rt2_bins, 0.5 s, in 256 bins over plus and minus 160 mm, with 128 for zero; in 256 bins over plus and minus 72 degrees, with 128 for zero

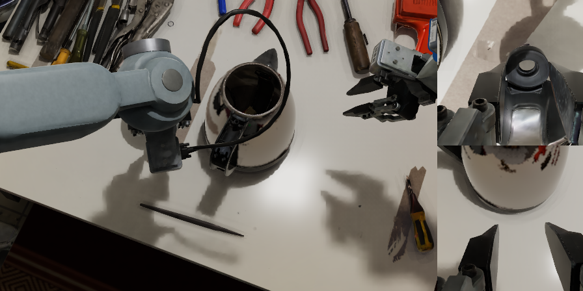R 610 -132 187, 1 59 -81, 100 -1 0, 32. L 555 148 80, 24 10 -97, -39 92 0, 28. Camera 157 -35 1103, 35 8 -93, 22 -98 0

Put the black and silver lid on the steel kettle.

0 128 128 128 128 128 128 174 141 88 218 127 126 91 255
